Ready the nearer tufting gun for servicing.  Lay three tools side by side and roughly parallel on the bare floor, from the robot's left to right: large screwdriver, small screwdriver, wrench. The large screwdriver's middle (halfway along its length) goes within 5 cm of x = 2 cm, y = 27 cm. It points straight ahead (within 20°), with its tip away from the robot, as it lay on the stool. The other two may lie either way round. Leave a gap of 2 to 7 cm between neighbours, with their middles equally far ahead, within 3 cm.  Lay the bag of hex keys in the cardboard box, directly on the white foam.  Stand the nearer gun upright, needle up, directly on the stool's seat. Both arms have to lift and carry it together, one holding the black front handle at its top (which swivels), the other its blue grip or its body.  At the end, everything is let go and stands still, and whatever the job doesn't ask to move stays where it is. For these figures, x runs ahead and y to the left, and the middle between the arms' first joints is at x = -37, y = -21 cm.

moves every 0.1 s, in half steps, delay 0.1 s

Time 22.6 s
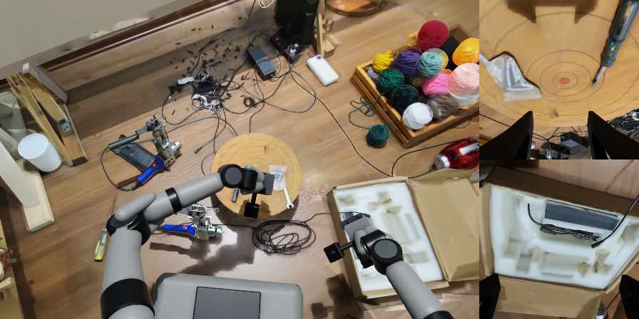C565 R587753299522597509463500593089e585657218 L511767353507593535402500519041e431700297

L409568490498494502500
L442584523
L485584531
L506576528e536552503
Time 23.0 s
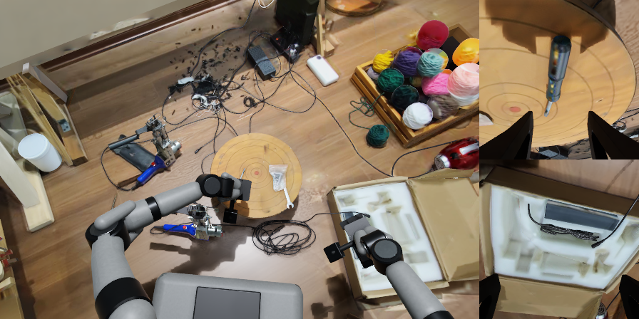C565 R587753299522597509463500593089e585657218 L494780353503593536401498514041e421703293

L518554519e532544503
L514544505
L508538497
L504534498
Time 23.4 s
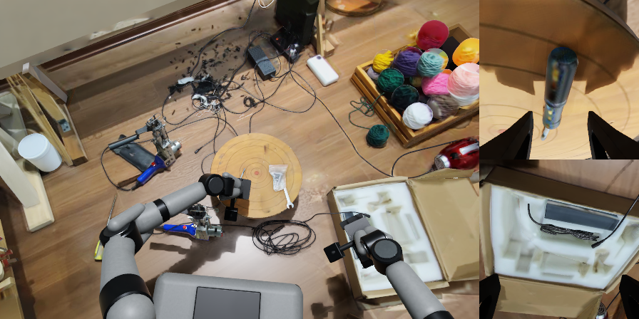C565 R587753299522597509463500593089e585657218 L496790358504593536401499514041e426710294

L504522496
L506510496
L504506498
L502506498
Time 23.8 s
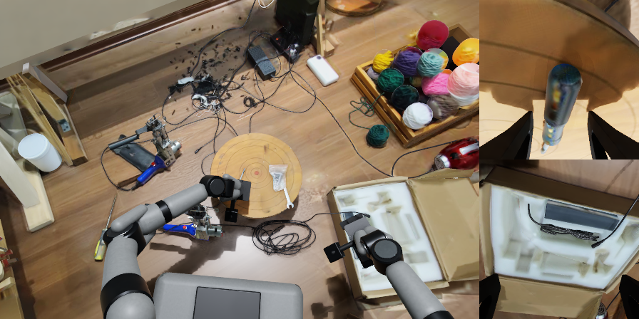C565 R587753299522597509463500593089e585657218 L496792358504593535401499514041e427711294

L500504498
L500504498
L500504498
L502504498
L502504498
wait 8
L500500500500500500460
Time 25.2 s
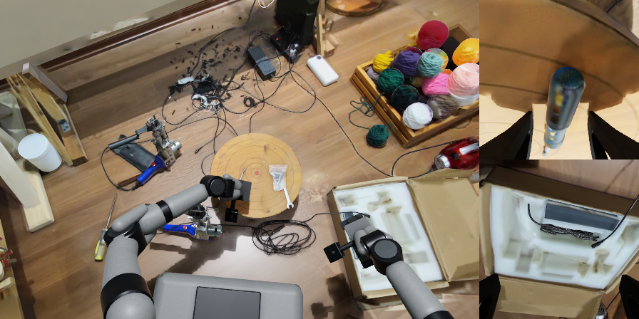C565 R587753299522597509463500593089e585657218 L496793358504594535401499515041e428711294

L500500500500500500460
L500500500500500500473
L500500500500500500484
L500498500500500500484
